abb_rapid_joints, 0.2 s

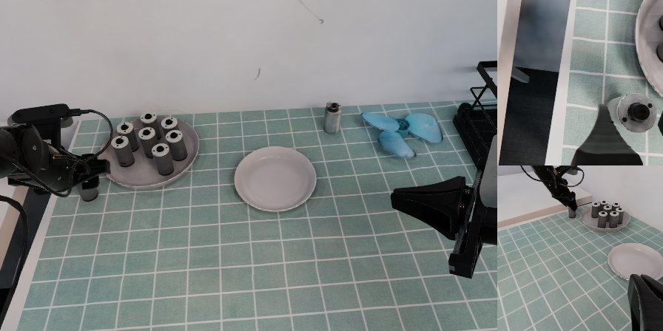R joints 4 82 -31 -79 -55 46, 297 -122 193, 49 81 -32, 85 -52 -1, 0. L joints 6 112 -70 0 19 -2, 472 340 52, 52 6 -85, 11 -99 0, 43. Camera 18 36 566, 67 3 -74, -1 -100 -5
T_ROB_R: MoveAbsJ [3.7,82.0,-30.6,-78.9,-54.8,45.6], vmax, fine, tool0;
T_ROB_R: g_MoveTo 0.0;
T_ROB_L: MoveAbsJ [6.4,111.5,-69.9,-0.5,19.4,-2.3], vmax, fine, tool0;
T_ROB_L: g_MoveTo 43.2;

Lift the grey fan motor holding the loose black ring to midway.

T_ROB_L: MoveAbsJ [6.2,110.5,-61.8,-0.3,3.8,-2.1], vmax, fine, tool0;
T_ROB_L: g_MoveTo 43.8;
